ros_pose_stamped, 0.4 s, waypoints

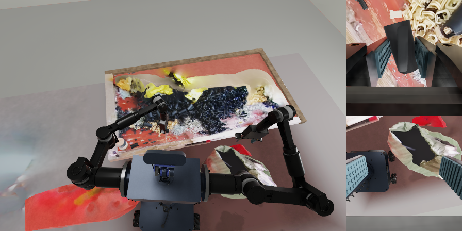R 279 -464 367, 3 2 -100, -4 -100 -2, 84. L 439 48 100, 0 0 -100, 98 -20 0, 29. Camera -129 -31 1429, 47 1 -88, 5 -100 1
right_pose: {position: {x: 0.2795, y: -0.4639, z: 0.3668}, orientation: {x: -1.000, y: 0.022, z: -0.017, w: 0.011}}
right_gripper: {position: 0.0844}
left_pose: {position: {x: 0.4385, y: 0.0483, z: 0.1000}, orientation: {x: -0.776, y: -0.631, z: 0.001, w: 0.001}}
left_gripper: {position: 0.0295}

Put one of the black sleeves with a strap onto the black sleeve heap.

right_pose: {position: {x: 0.2795, y: -0.4639, z: 0.3668}, orientation: {x: -1.000, y: 0.023, z: -0.017, w: 0.012}}
left_pose: {position: {x: 0.5760, y: 0.0565, z: 0.1304}, orientation: {x: -0.774, y: -0.626, z: -0.043, w: -0.087}}
left_gripper: {position: 0.0238}
